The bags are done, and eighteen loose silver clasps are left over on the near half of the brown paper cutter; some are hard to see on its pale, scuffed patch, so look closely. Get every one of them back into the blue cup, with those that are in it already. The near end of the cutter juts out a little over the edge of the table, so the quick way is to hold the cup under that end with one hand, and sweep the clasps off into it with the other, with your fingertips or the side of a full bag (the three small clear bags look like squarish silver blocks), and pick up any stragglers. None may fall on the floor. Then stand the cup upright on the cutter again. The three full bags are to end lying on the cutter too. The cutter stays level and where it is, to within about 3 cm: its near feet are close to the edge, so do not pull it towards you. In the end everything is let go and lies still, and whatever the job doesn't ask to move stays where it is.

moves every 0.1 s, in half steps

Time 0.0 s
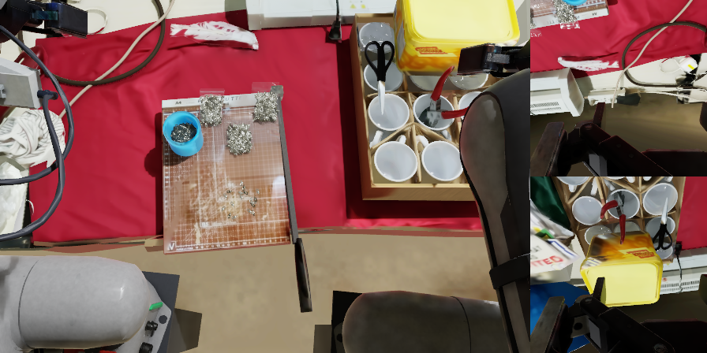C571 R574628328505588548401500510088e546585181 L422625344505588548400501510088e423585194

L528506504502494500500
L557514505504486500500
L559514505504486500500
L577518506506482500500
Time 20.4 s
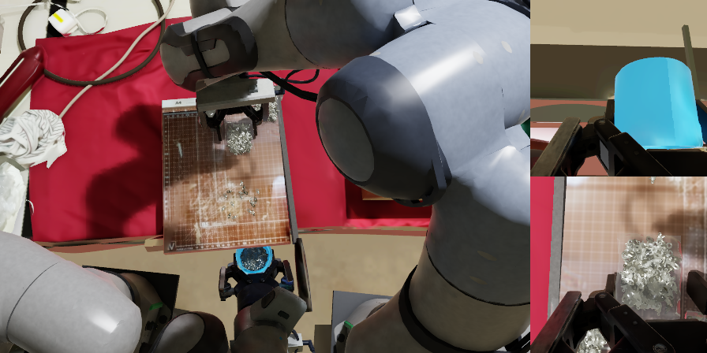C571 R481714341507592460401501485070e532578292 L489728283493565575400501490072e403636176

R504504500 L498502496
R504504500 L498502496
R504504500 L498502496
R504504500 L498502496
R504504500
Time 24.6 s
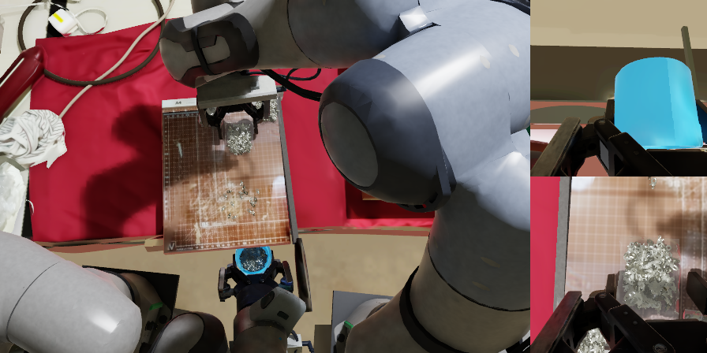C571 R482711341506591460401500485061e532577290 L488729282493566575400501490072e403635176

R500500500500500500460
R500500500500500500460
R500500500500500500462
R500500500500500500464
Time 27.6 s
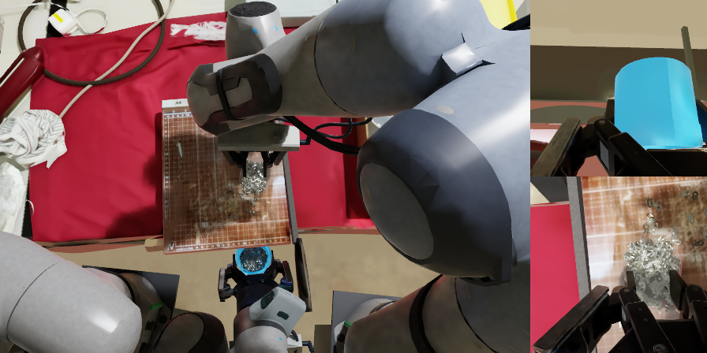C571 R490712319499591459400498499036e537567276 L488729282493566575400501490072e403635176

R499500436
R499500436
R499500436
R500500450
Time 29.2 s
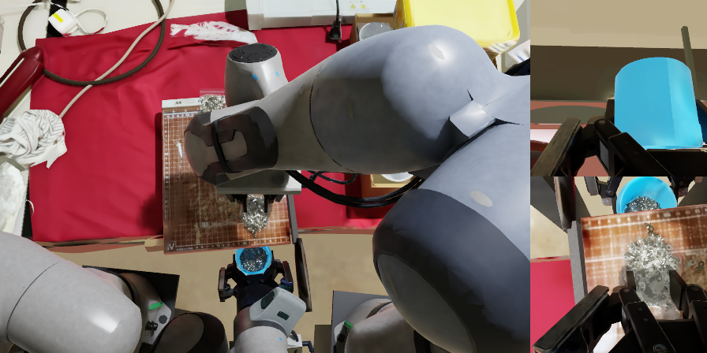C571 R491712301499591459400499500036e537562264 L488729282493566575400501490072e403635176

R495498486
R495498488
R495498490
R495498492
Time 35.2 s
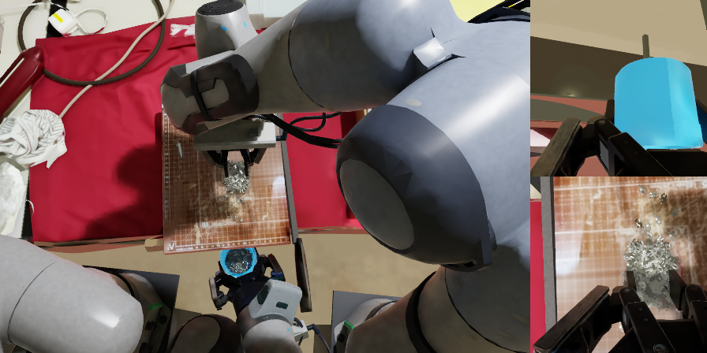C571 R481711319502591459400499494036e533569278 L480729281474566570407500465072e409634175

R508504431502506498490 L502498502
R508504431502506500490 L502498502
R508504431502506500490 L502498504
R507506435502506500490 L502498504
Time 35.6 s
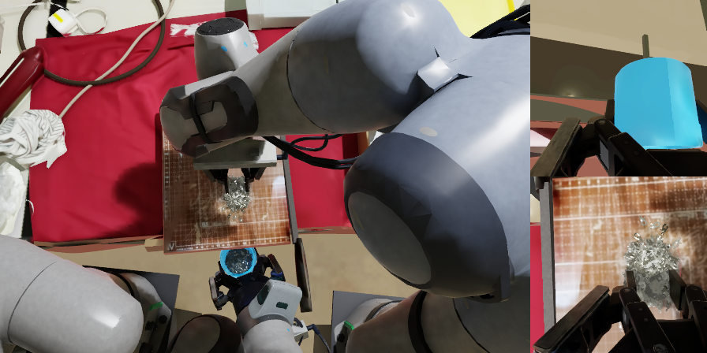C571 R481711311502591459400499495036e534566274 L480729281474566570407500464072e409634175

R507504441502506500490 L502498504
R508504449502506500490 L502498504
R507504463502506500490
R505504467502506500490
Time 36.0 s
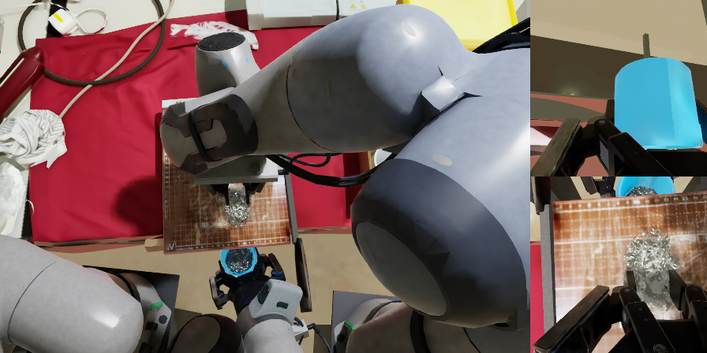C571 R482711305502591459400499495036e534565270 L480729282474566570407501464072e409635175

R504506472502506500490
R504506470
R503504468
R503504466
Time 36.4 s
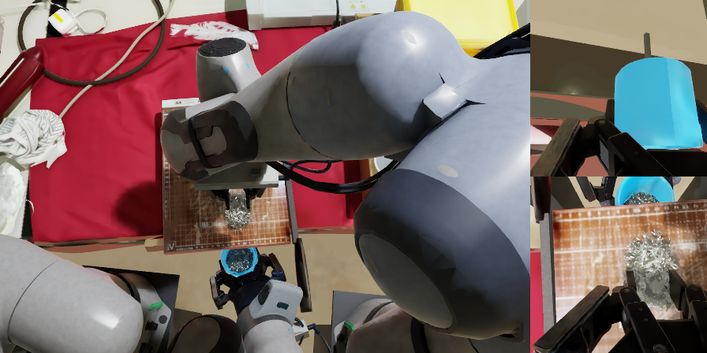C571 R482711303501591458400499495036e534564269 L481728282474566571406501465072e408635175

R504504470
R504504476
R503506482
R503506486
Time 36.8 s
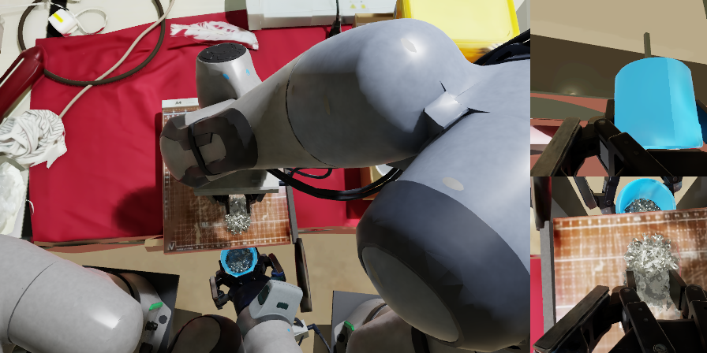C571 R482711301501591459400499495036e534564267 L480728282474566571406501465072e408635175

R503506488
R503504488
R503504490
R503504492
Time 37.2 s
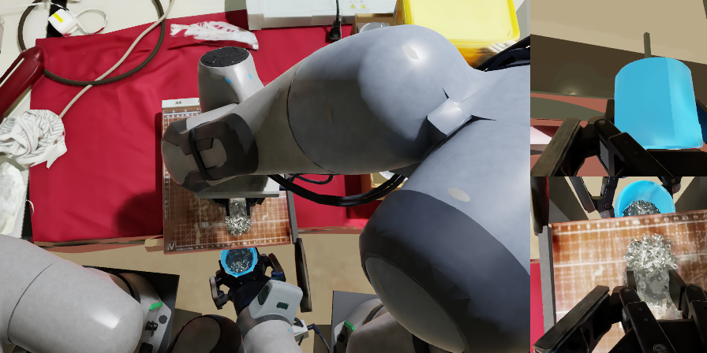C571 R482711300500591460400499497035e535563266 L480728282474566571406501465072e408635175

R502504496
R502504498
R502504500
R502504500
R501504492
R501504484
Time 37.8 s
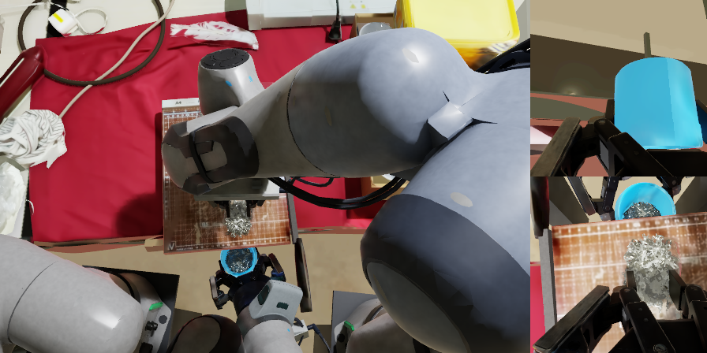C571 R482711299501592460400500498035e535563265 L480728282474566571406501465072e408635175

R502504476
R502504470
R501504466
R503504464
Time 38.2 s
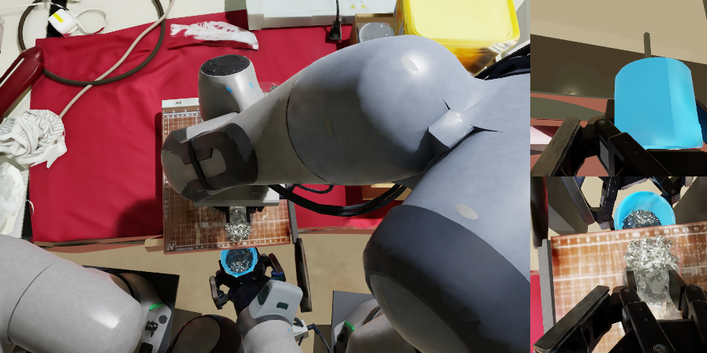C571 R482711296500591459400499498035e535563264 L480728282474566571406501465072e408635175

R503502464
R503502464
R501502464
R501502464
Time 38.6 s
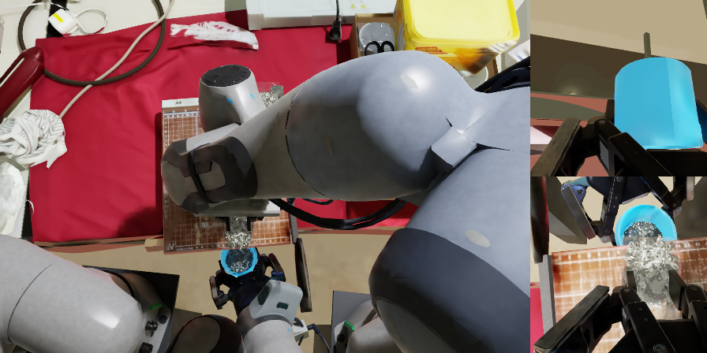C571 R482711292500591459400500499035e535562261 L480728282474566571406501465072e408635175

R501502464
R501502464
R500480478
R497458492
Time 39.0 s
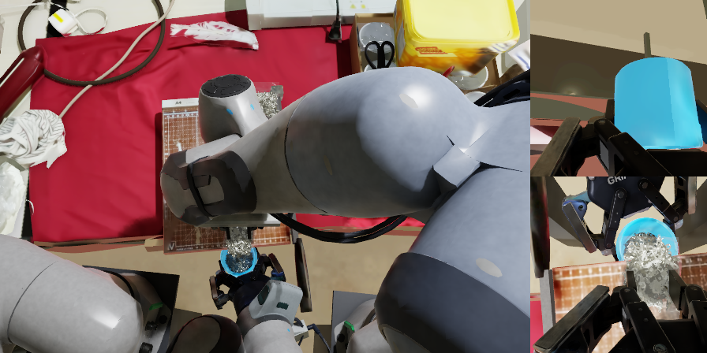C571 R483711288500591459400500499035e535561258 L480728282474566571406501465072e408635175

R490456529
R481456562
R476460576
R476470596500496498490
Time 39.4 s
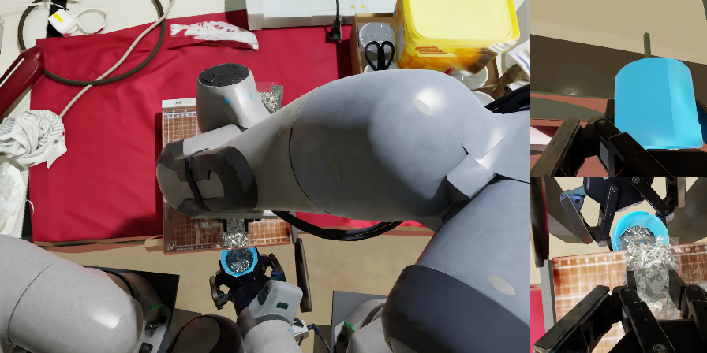C571 R481707293499592461400499499035e536561258 L480729282474566571406501465072e408635175

R477480608498494496490
R475490606496494496490
R473498611494496497490 L490500499
R473504615494496497490 L478500498
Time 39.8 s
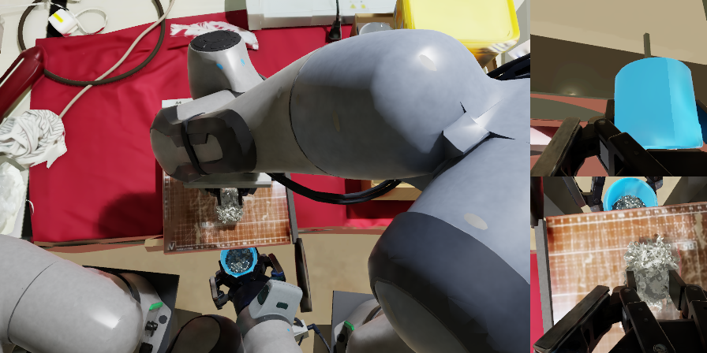C571 R478705305499593462400498498035e535563264 L480729282474566571406501465072e408635175

R475504612494496497490 L472500498
R475506614494496497490 L461498495
R475508616496496494490 L457496491
R482508604496496494490 L455494490
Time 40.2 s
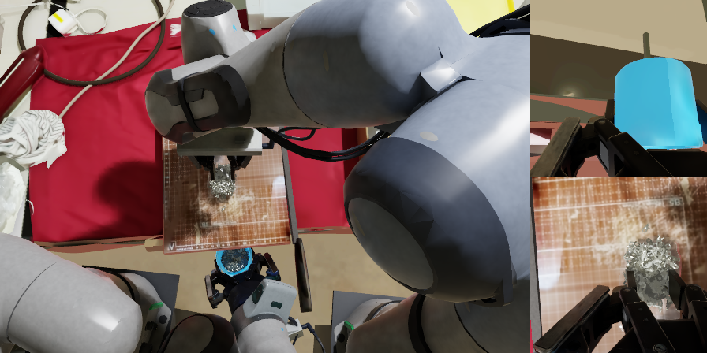C571 R474706318498592461400497498035e533567275 L478729282474565571406501465072e405635176

R488524575496496494490 L461494491
R496540550498496494490 L467496491
R503536518497494492490 L473496490
R508526499499494492490 L477498490
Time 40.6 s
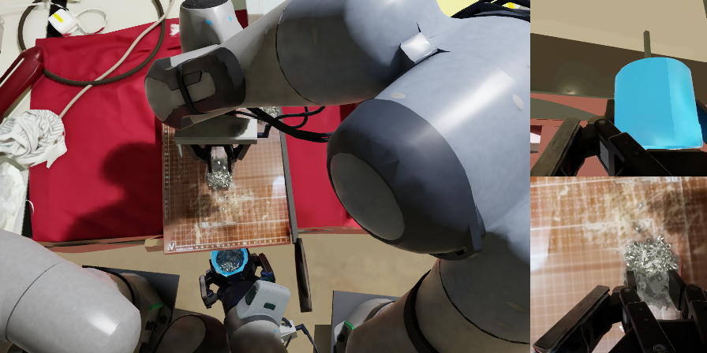C571 R473711321499591458400497498035e532571281 L476729282475565572406501466072e402635177

R507512487501496494490 L479498492e486486505
R506504477503496494490 L479498492e484488505
R507504463504496496490 L483498491
R510504453504496496490 L489498491
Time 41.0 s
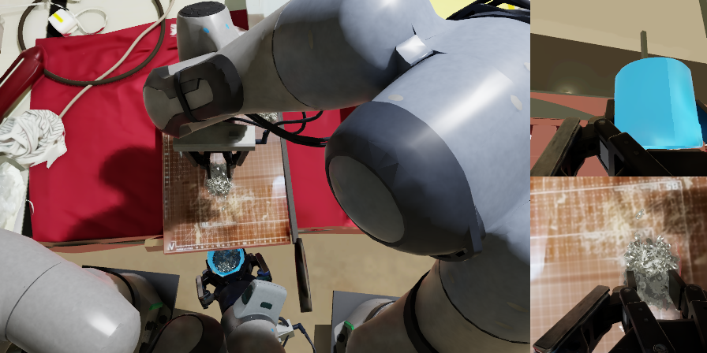C571 R472711318499591459400498497035e531570281 L474728282474565571406501465072e401634177

R512502447504496496490 L493500493
R513502443 L498502494
R511502441 L502502496
R511502441 L504502500
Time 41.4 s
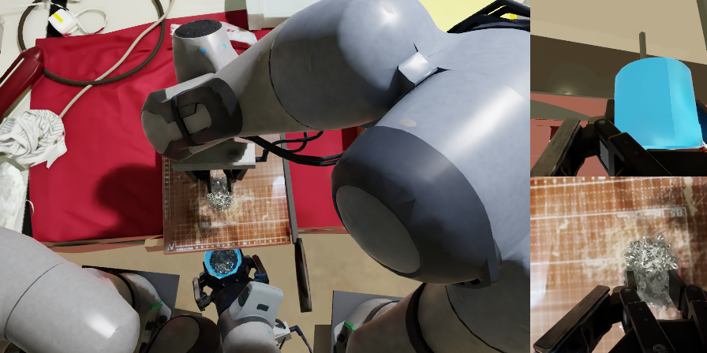C571 R473712311501591460400499496035e532568276 L472728281474566571406501465072e399632178

R510502445 L506500500
R510502451 L506500500e498518500
R509502459 L506500501e496518500
R508502471 L506500501
